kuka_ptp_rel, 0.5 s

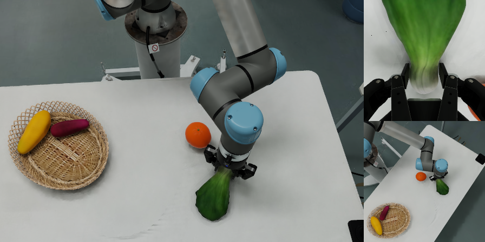R joints 144 -121 -96 -53 90 59, 477 438 20, 0 0 -100, -8 -100 0, 51. Camera 809 438 887, -44 -18 -88, -39 92 1

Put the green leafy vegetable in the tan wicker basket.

PTP_REL {A1 -0.99, A2 3.08, A3 0.16, A4 -3.29, A5 0.00, A6 -0.83}
GRIP(29.6)
